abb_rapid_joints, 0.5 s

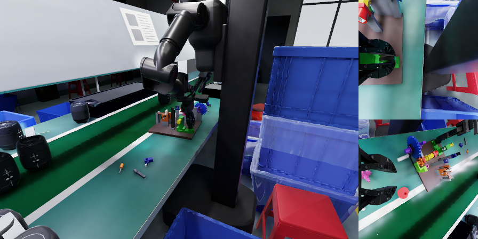R joints 37 -118 47 -123 -37 -27 -11, 145 -310 191, 23 52 -82, 91 -42 -1, 36. L joints -7 54 -79 -126 -74 -9 -61, 37 73 73, -11 -24 -96, -7 97 -23, 17. Camera -341 1039 533, 40 -83 -38, -90 -43 0
T_ROB_R: MoveAbsJ [37.0,-117.7,46.6,-123.4,-37.4,-26.8,-11.2], vmax, fine, tool0;
T_ROB_R: g_MoveTo 36.0;
T_ROB_L: MoveAbsJ [-7.5,54.0,-79.0,-126.2,-73.6,-9.1,-60.8], vmax, fine, tool0;
T_ROB_L: g_MoveTo 16.7;

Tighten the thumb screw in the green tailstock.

T_ROB_R: g_MoveTo 36.8;
T_ROB_L: MoveAbsJ [-21.2,51.2,-85.7,-124.4,-84.6,-38.0,-54.6], vmax, fine, tool0;
T_ROB_L: g_MoveTo 17.4;
